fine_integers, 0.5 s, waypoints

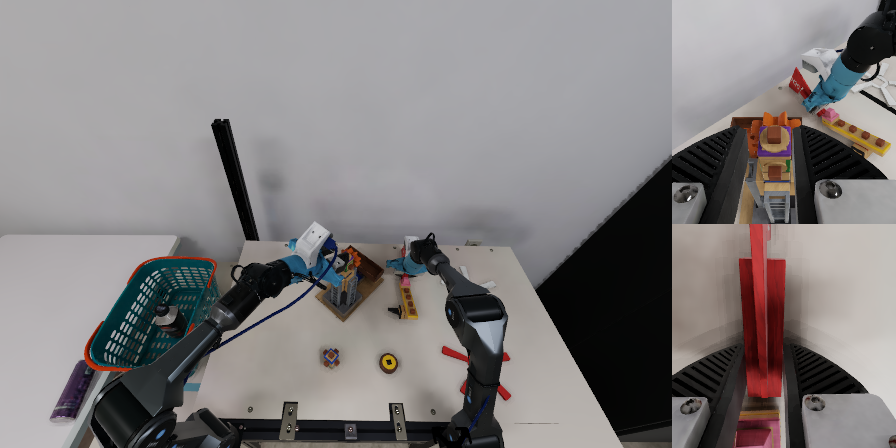R 487 -238 17, 31 -2 -95, -8 -100 0, 23. L 359 16 293, 66 -60 -45, -68 -73 -1, 29. Camera -87 36 853, 70 -2 -71, 1 -100 3
48728,-23814,1714,30899,-1299,4939,2311,35897,1614,29320,22335,-8825,13752,2894

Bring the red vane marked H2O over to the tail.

48734,-24814,5714,30918,-1268,4929,0,35941,1616,29411,22405,-8790,13696,2936
